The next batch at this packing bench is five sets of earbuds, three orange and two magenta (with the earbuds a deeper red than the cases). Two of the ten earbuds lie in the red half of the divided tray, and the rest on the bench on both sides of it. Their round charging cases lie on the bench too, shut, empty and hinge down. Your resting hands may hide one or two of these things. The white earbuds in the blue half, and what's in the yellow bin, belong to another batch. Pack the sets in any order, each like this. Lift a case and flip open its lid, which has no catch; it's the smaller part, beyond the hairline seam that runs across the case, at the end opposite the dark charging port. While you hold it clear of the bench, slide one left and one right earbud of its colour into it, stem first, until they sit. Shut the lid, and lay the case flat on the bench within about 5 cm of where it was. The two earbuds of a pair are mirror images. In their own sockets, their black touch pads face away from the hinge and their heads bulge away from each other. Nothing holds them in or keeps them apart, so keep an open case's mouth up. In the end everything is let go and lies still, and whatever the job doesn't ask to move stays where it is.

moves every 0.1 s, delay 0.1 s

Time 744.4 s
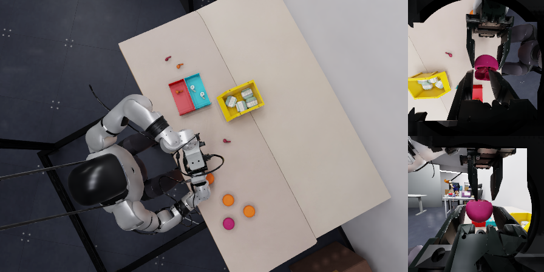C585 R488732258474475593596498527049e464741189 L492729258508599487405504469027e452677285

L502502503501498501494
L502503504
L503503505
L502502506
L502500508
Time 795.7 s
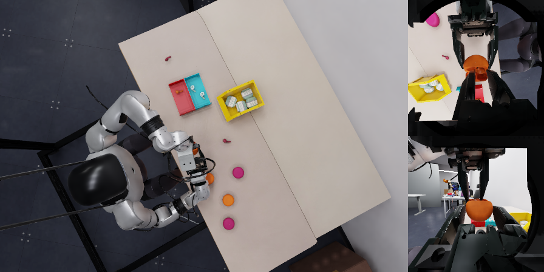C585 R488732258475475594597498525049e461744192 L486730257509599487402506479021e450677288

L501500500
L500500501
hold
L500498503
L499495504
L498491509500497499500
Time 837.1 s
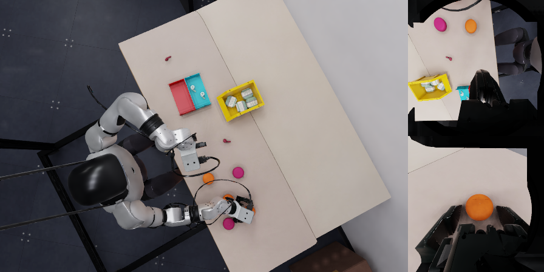C585 R549770193574563476468501405067e472737194 L489722255508598481403503474000e449674286

R502496500
R502496499
R502496499
R502496499
R502496499
R502496499
R502497500
R502497500
R501498501
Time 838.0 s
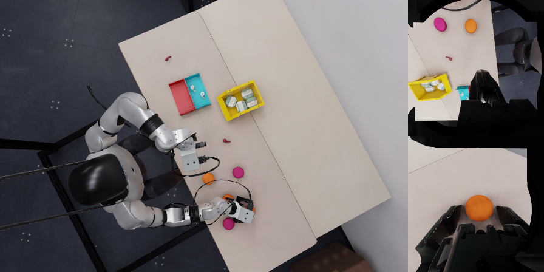C585 R549769193574563476469500405067e472737194 L489722255508598481403503474000e449674286

R501498500
R501498500
hold
R501498500
R501498500
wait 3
R499495501
R497491501
R493482502
R488477501
R483477498501496500500
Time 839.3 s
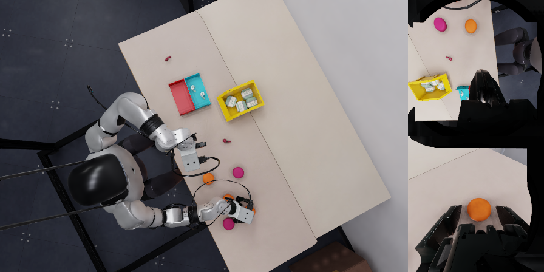C585 R548764194574562475469499405067e471738192 L489722255508598481403503474000e449674286

R478482495501492500500
R472490489501486500500
R469494487502482500500
R469496486502480500500
R471496488503481499500
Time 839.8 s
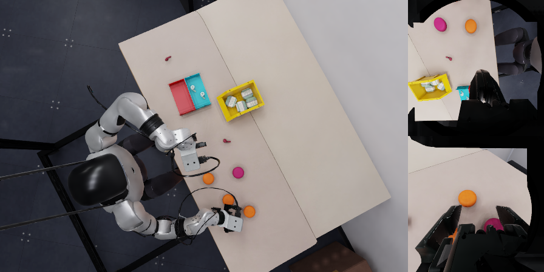C585 R537760188577563487486497401067e461738181 L489722255508598481403503474000e449674286

R482497493503488499500
R485496492504491498500
R486496490503491498500
R486498487502493499500
R490496490502494498500
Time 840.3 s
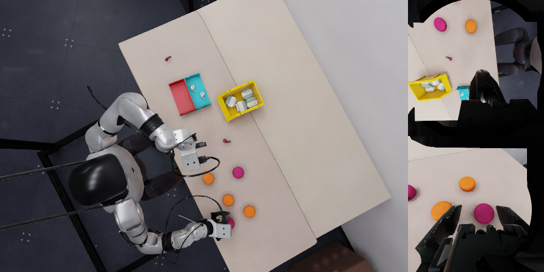C585 R527760184577564506508499400067e450734170 L489722255508598481403503474000e449674286

R491496489501495498500
R491497488500496498500
R494497490
R495497490500499499500
R494497489500498499500
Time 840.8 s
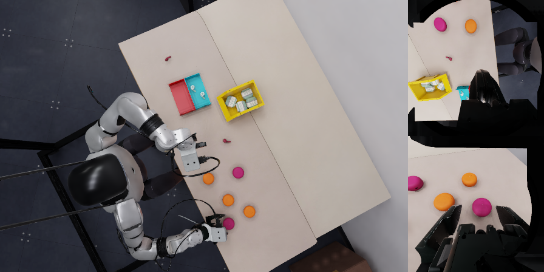C585 R523760183577563513517501401067e445731167 L489722255508598481403503474000e449674286

R493498488500498499500
R496498489
R497498490500500499500
R497498490
R497499489
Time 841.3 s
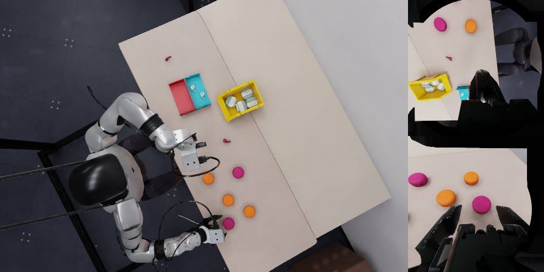C585 R521760182576562518522501403067e443730166 L489722255508598481403503474000e449674286

R498499490
R499499490
R499499491
R499499491
R499499490
R499499490
R499499491
R499499491
R499499491
R499499491
R499500491
R499500493
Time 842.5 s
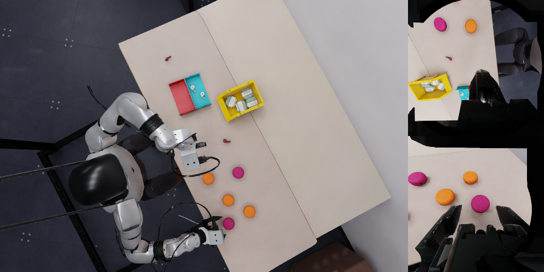C585 R521760181576562518522501403067e443729165 L489722255508598481403503474000e449674286

R499500493
R499500493
R500500493
R500500494
R499500494
R499500494
R499500494
R499500494
R500500494
R499500494
R500500495
R500500495
R500500496
R500500496
R501502496
R503505497
R508511499500500500500
R510516500
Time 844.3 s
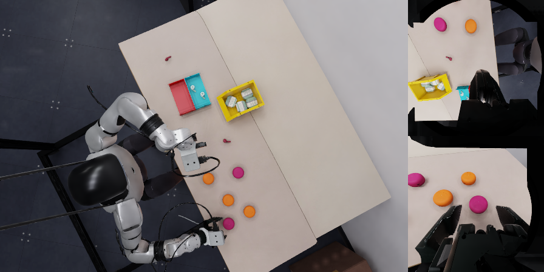C585 R522760180577562517521500402067e443730166 L489722255508598481403503474000e449674286

R507514498
R505513498
R505512499
R506511499
R504510498
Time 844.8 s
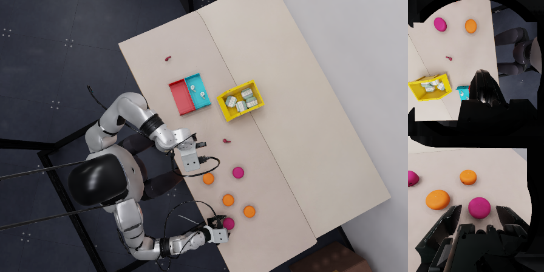C585 R526765181577562518522500402067e447732167 L489722255508598481403503474000e449674286

R503509498
R503508499
R504508499
R502506499
R501506499
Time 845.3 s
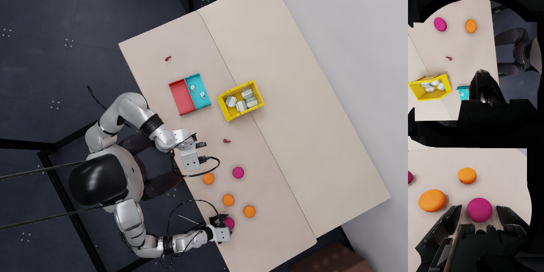C585 R528767181577562517522500402067e449733169 L489722255508598481403503474000e449674286

R501505499
R501504499500500501460
R500503499500500501460
R499502499500500500460
R499502498500500500460
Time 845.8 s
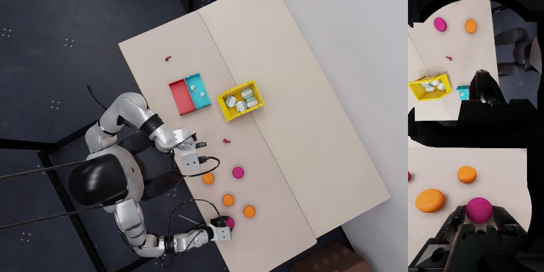C585 R528768182576562517522500402049e450733169 L489722255508598481403503474000e449674286

R499501498500500500460
R499502498500500501460
R499502498
R499502498
R499502498
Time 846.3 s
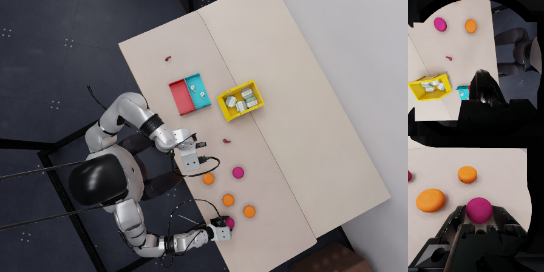C585 R528768182576562518523501403049e449733169 L489722255508598481403503474000e449674286

R499502498
R499501498
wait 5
R499497499
R498493499
R495480501503495498490
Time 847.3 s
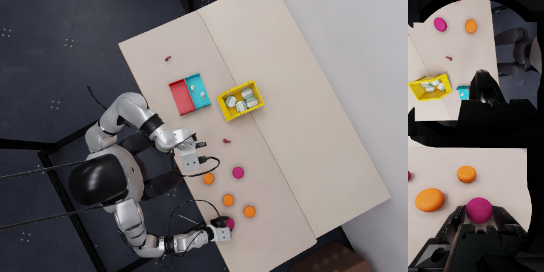C585 R528768181576563518522500403049e449732168 L489722255508598481403503474000e449674286

R494467504507490494490
R494457508510485491490
R494454512512482490490
R492459521512481489490
R489466528512481489490
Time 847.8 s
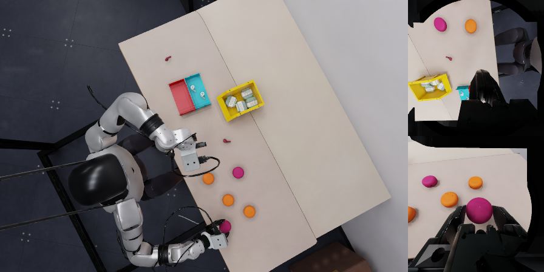C585 R523757182574557537539509408049e445727164 L489722255508598481403503474000e449674286

R487476536512481489490
R485482539512481490490
R490488529508487492490
R488491529508487493490
R486491533509485493490
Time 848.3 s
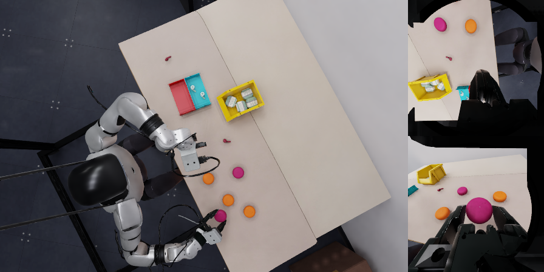C585 R518749195567541562561517423049e442728164 L489722255508598481403503474000e449674286

R488492528507488494490
R488492530507487493490
R485491534509484492490
R488492528507487494490
R487493528507487494490
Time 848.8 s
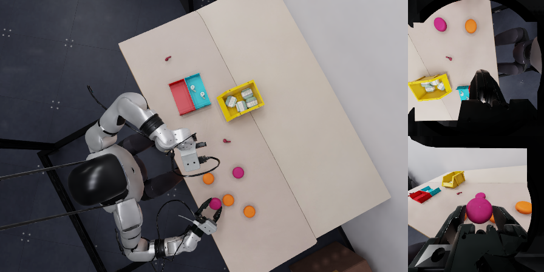C585 R512747208556527579577520439049e442731167 L489722255508598481403503474000e449674286

R484492533509485493490
R487492528508488493490
R486493529508487494490
R483493533509485493490
R486494527507488494490
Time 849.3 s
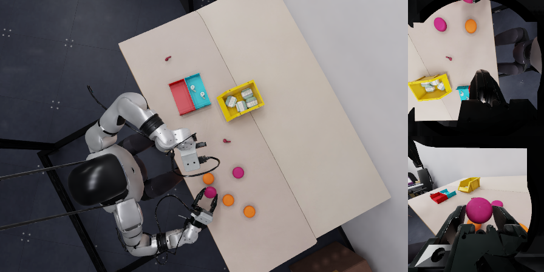C585 R507744220541514590588519457049e443734170 L489722255508598481403503474000e449674286

R485495527507487495490
R483493533509484494490
R487494527508487495490
R485495527507487495490
R482494532509485494490
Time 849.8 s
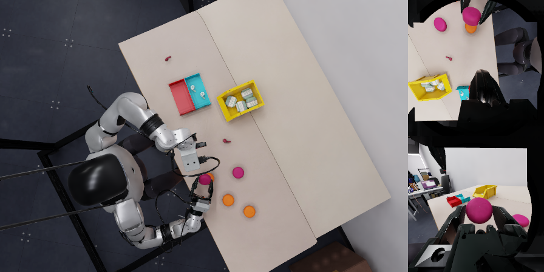C585 R501742231523501597596516477049e447739175 L489722255508598481403503474000e449674286

R485494527508488494490
R484495528507487494490
R482494532508485494490
R481492536510483493490
R481493532509484494490
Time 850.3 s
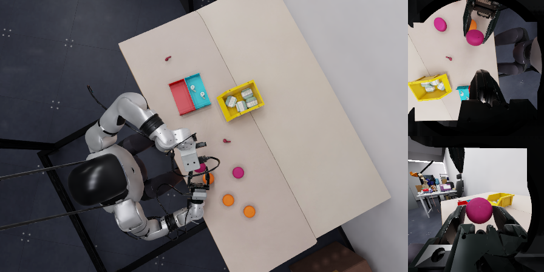C585 R496739244504488599600510498049e451742181 L489722255508598481403503474000e449674286

R486495521506489496490
R488494517505491496490
R489491517506491496490
R490490516506491496490
R491490514505492497490
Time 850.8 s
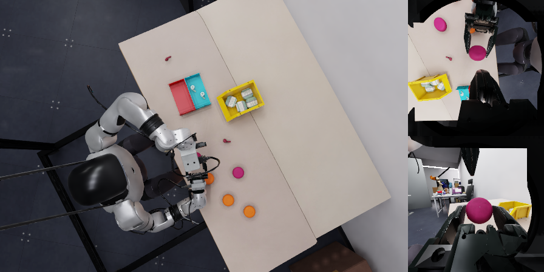C585 R491737252488480597599504513049e456744188 L489722255508598481403503474000e449674286

R491488514505491497490
R492487513505491496490
R493487511505492497490
R494490509504494498490
R494492507504496499490
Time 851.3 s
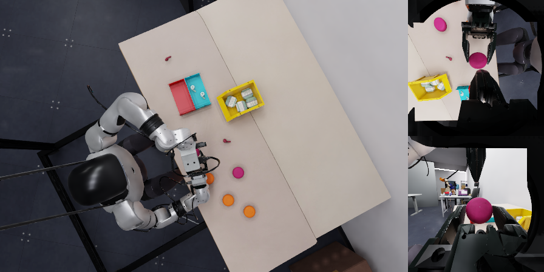C585 R490734256478477595598499522049e459744191 L489722255508598481403503474000e449674286

R494494505503497499490
R495494504503497499490
R495495504502497499490
R495495504502498499490
R496495504502498499490
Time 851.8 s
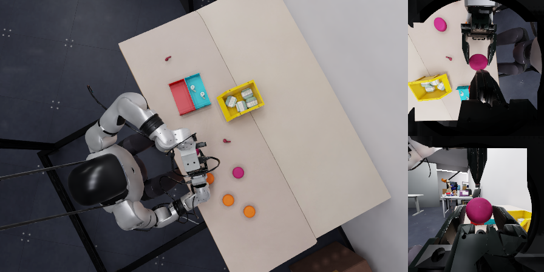C585 R489733257477476594597499523049e460744192 L489722255508598481403503474000e449674286

R496495504502498499490
R495495504502498499490
R495495504502498499490
R495495504502497499490
R495495504502497499490
R495495504503497499490
R496495504503498499490
R496495504502498499490
R496495504502498499490
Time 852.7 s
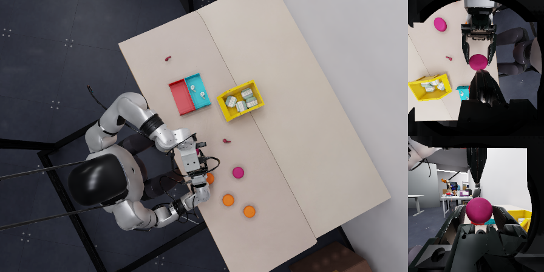C585 R489733257477476594597499524049e460744192 L489722255508598481403503474000e449674286

R495495503502498499490
R495494504503498499490
R495494504503498499490
R496494504502498498490
R496494503502498498490
R495494504502497498490
R495494504503497499490
R495494504503498499490
R495495504503498499490
R496495504502498499490
R496495503502498499490
R495495503502498499490
R495495504502498499490
R495495504502498499490
R495495504502498498490
R495495504502497498490
R495495503502497498490 L504508496499502502500
R496495503502498499490 L507515493498505504500
R496495504502498499490 L507518493498504503500
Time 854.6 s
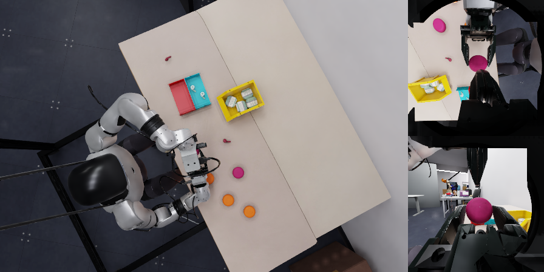C585 R489733257477476594597499524049e460744192 L489724254506598480403501476000e449674285

R496495504502498499490 L505516496
R496495504502498499490 L502512498
R496495504502498499490 L500510499
R496495503502498499490 L498508501
R495495503502498499490 L498507502
